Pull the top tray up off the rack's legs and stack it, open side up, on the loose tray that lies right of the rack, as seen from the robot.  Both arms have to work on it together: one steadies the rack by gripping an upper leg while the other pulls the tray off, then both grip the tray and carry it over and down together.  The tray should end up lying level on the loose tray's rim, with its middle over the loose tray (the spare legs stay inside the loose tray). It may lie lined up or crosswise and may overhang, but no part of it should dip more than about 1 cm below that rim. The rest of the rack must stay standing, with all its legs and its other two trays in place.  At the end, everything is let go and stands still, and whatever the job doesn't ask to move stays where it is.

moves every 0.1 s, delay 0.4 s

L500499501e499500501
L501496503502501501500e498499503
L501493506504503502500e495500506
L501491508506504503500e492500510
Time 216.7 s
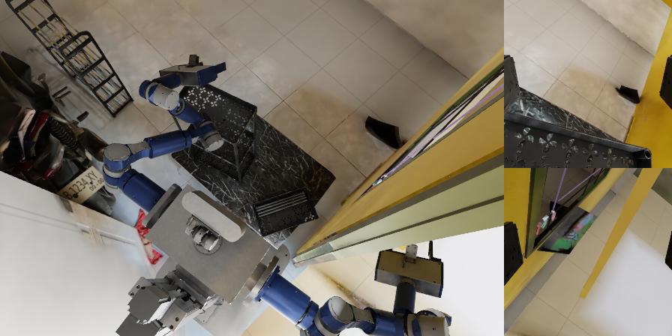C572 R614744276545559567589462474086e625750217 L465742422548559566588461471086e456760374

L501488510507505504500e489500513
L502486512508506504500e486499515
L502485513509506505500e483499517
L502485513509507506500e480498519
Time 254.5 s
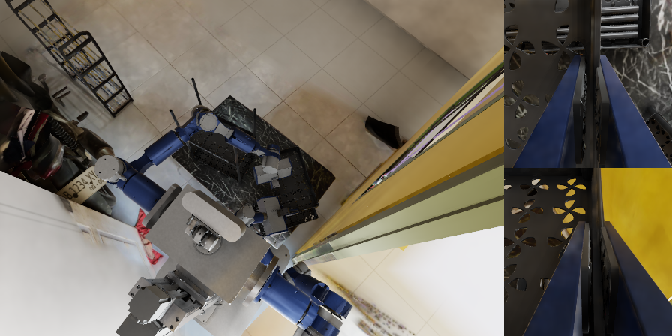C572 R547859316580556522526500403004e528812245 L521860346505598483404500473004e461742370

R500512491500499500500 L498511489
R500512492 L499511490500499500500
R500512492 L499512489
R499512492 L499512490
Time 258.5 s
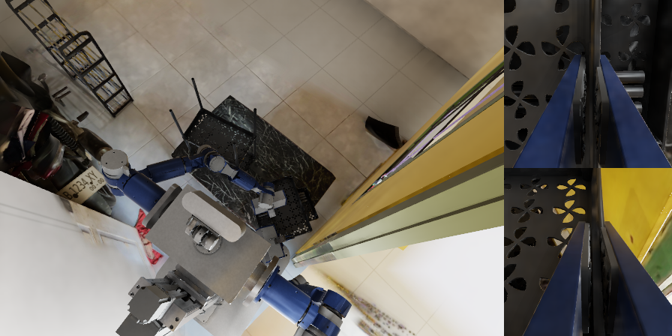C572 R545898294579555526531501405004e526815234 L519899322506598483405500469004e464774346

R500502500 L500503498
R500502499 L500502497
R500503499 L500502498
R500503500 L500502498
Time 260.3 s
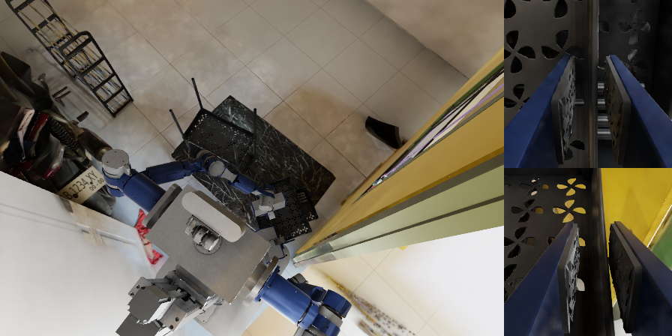C572 R545901293579556526532499405024e525814235 L518902320505598483405500468024e463777343

R500494500500500500510 L500494500500500500510
R500488500500500500510 L500488500500500500510
R500492500 L502491502
R501492499 L502491503
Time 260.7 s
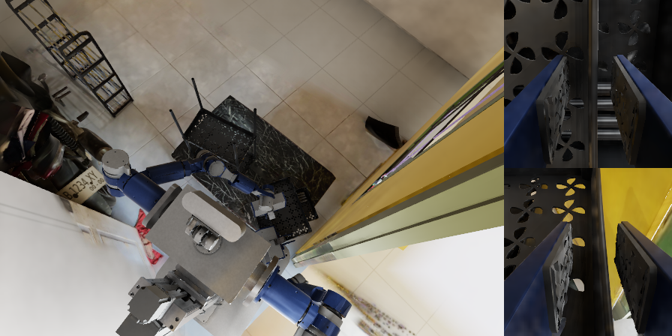C572 R546902293579556526532500405024e526814235 L518902320505598483405500468024e463777344

R500488500 L501488501
R500486500 L501485501
R500487499 L500486501
R498488498 L499487501
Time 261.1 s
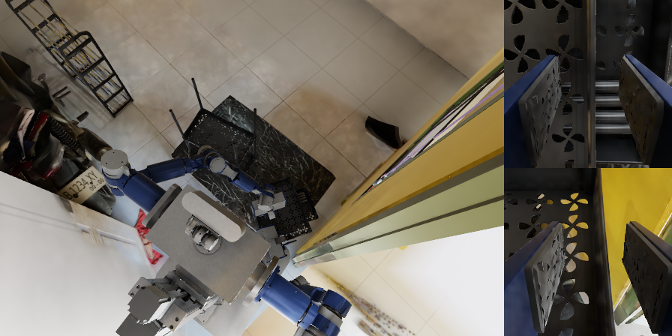C572 R546898294579555526531500405034e527815233 L518899320505598483405499468034e465773346

R496488498 L497487500
R496487497 L497486499
R496487497 L497486499
R497490498 L498489500
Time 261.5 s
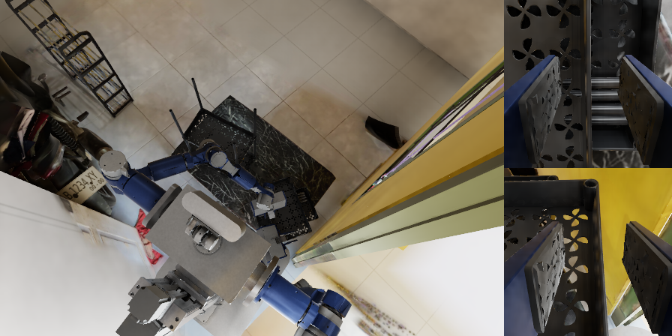C572 R546892294579555526531500405034e530816230 L518894320505598482405499468034e466766349

R498496499 L500495501
hold
hold
hold
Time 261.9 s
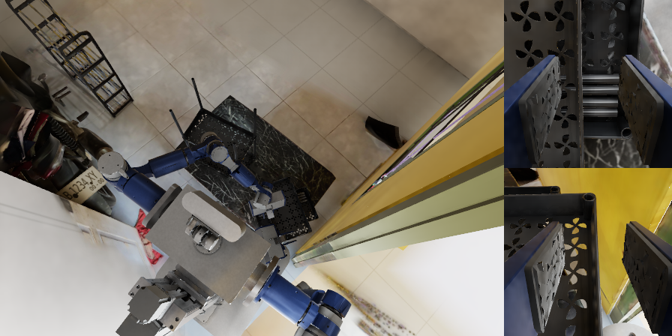C572 R545887293579555526531500405034e530817227 L516888319505598483405499468034e468760351

hold
hold
hold
hold
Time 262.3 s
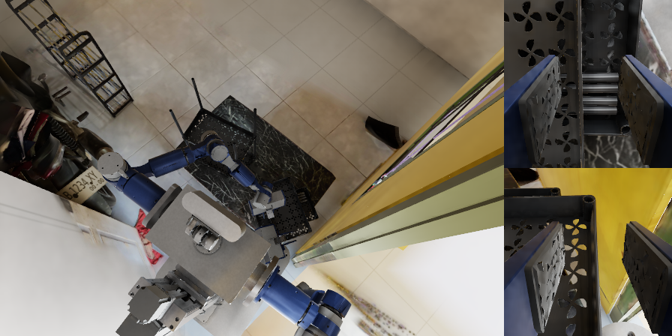C572 R544886293579555526531500405034e530817227 L516888319505598483405499468034e468758352

hold
hold
hold
hold
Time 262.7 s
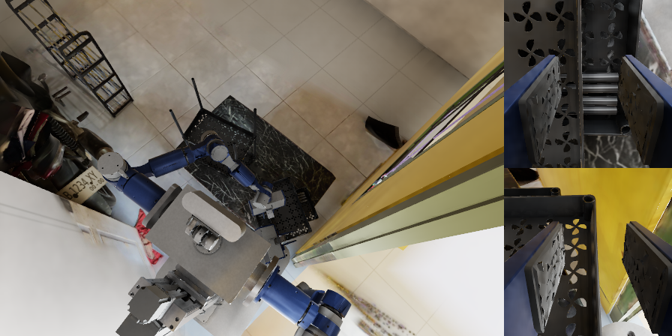C572 R544886293579555526531500405034e530817227 L516888319505598483405499468034e468758352

hold
hold
hold
hold
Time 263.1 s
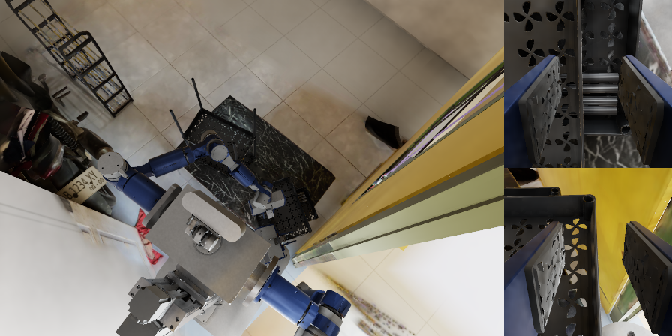C572 R544886293579555526531500405034e530817227 L516888319505598483405499468034e468758352

done
